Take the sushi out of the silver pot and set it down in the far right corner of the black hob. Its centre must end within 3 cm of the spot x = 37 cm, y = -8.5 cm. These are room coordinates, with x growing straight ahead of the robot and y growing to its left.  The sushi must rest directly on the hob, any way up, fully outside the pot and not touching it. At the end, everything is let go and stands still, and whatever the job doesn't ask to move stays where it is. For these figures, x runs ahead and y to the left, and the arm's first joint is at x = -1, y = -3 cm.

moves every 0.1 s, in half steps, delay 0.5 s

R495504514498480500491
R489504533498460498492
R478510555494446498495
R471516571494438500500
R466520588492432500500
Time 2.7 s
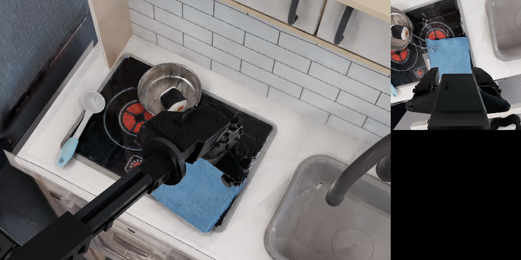C565 R503690323507600507427500568051

R460524596492430500500
R458530598492426500500
R456534592490426500500
R464538578490432500500
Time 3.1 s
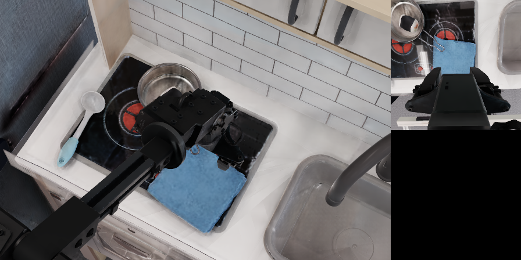C565 R502691328507600506411504546044

R467538568492434498500
R476538549494442500500
R484538537494448500500
R493530520496472500500
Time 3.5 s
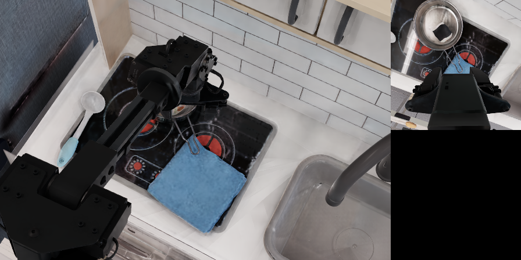C565 R497695344506600503400506498044

R498524510498492500500
R500510506
R502500506
R502496506
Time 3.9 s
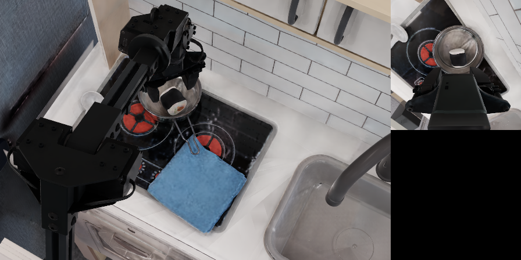C565 R493702356506600501411505455044

R504498506
R502496506
R502498506
R502498504
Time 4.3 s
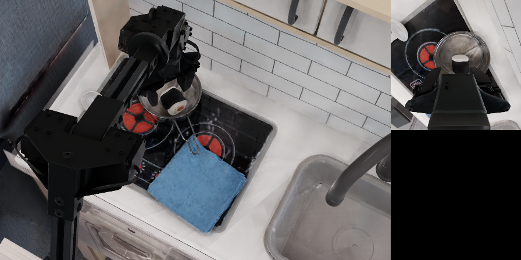C565 R492706357505600498414503448044

R502496504
hold
hold
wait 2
R504514498
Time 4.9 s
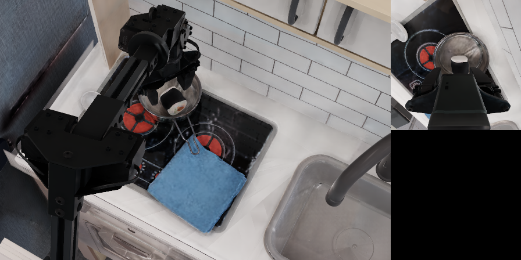C565 R492706357505600499415504448044

R508528498
R506538496
R504542494
R502538492
R500536492
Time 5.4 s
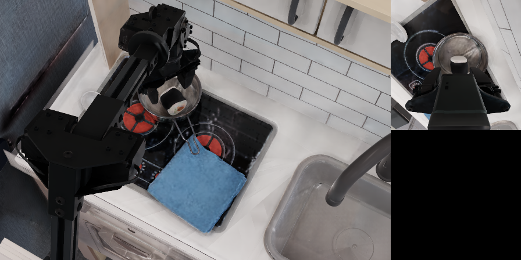C565 R492706358505600499415504448044

R500528492
R500522492
R500514494498502500460
R500510494498502500460
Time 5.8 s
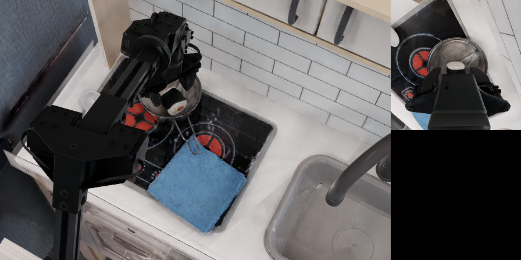C565 R493711359506600501416506447044

R502506494498502502471
R500506494498502502476
R500506494498502500476
R500504494498502500476
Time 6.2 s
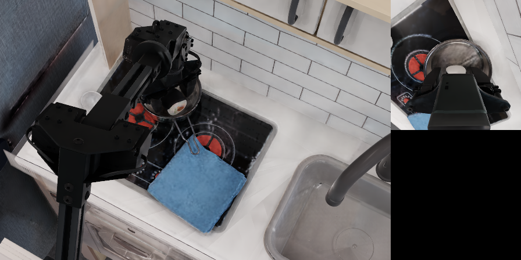C565 R493716359506600501416506447036

R500504494
R500504496
hold
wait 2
R502474498
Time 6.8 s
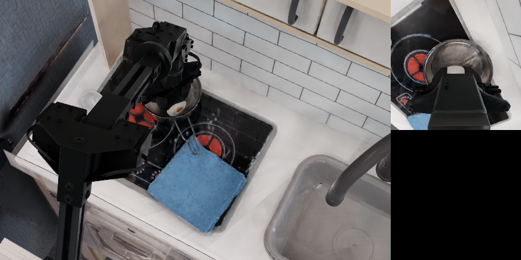C565 R493716359506600501416506446025

R500450500
R525422487
R549404480
R586428464506502498490
R612464451506504498490
R612498445504506498490
R602516445502506500490
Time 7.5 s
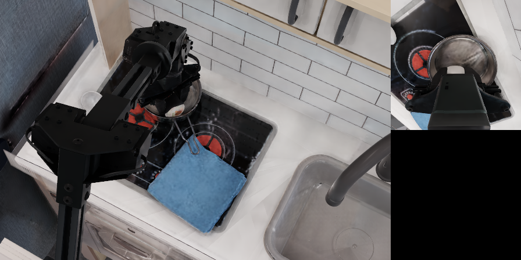C565 R492714357505600496416502446025

R576532458
R555548471
R529552483
R512548491
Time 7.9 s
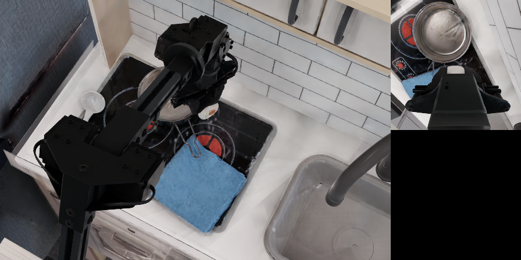C565 R507704350505600499417504445025

R504534498
R500522502
R498510502
hold
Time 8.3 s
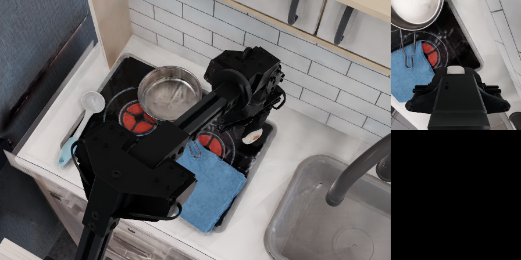C565 R521710343506600500416505447025

hold
R500498504
hold
hold
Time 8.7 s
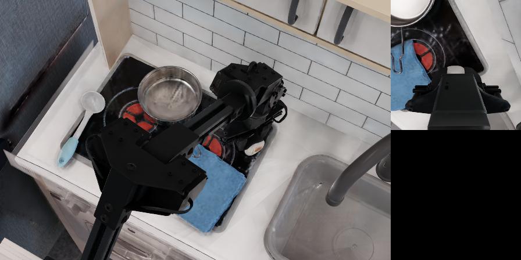C565 R522716342506600500415505447025

R500498502500500500527
R500496502500500500527
R502490500500500500522
R500484502500500498505
R502464502
R500446502
R500428502
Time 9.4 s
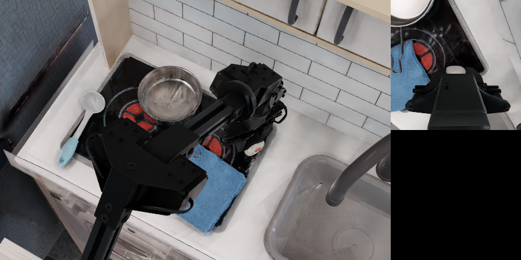C565 R522717342506600500415505447037

R502418502
R504428504
R502442502
R502464502
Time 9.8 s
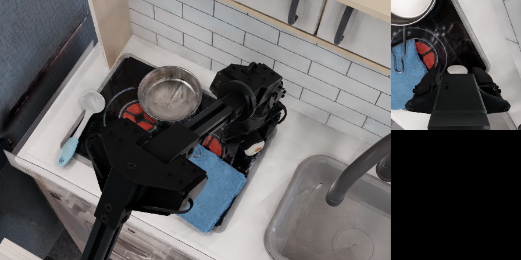C565 R521716341504600498415502447050

R502480502
R502488502
R502488502
R504488502
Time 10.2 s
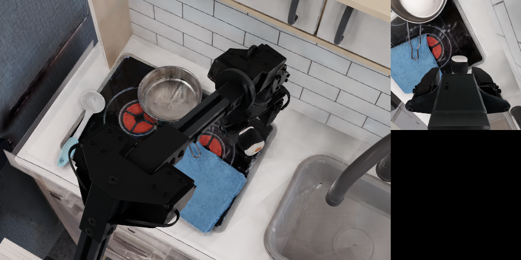C565 R520704341504600498416502446050

R502488502
R500492502
R502494502
hold
hold
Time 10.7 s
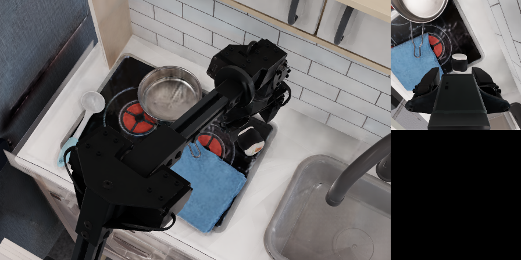C565 R521702341504600498416503446050

hold
hold
hold
hold
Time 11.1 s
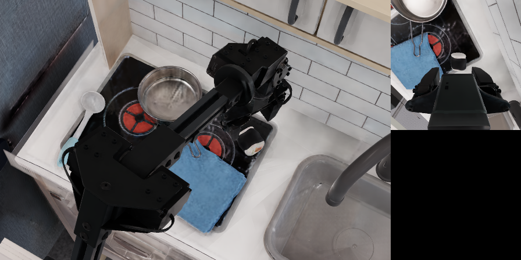C565 R521701341505600499416504446050

hold
hold
hold
hold
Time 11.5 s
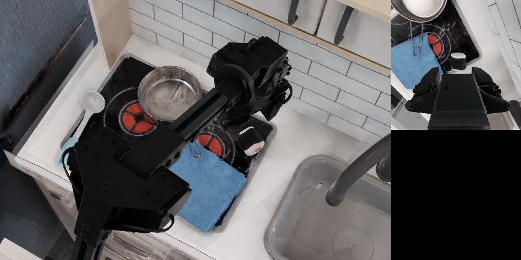C565 R521701341505600499416504446050

hold
hold
hold
hold
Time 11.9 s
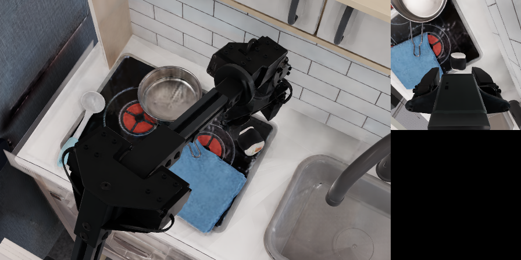C565 R521701341505600499416504446050

done
